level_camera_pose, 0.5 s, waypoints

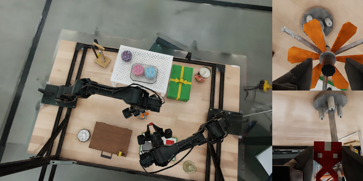R 80 1028 86, -23 60 77, -97 -10 -21, 25. L 33 990 169, 14 99 -4, 89 -11 45, 30. Camera 1147, 0 96 27, 100 0 0
R520757272477560577403490479025 L508747292514599496589489545030

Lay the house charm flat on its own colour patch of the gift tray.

R525759268485573567405472509014 L506741293522598498590481539079
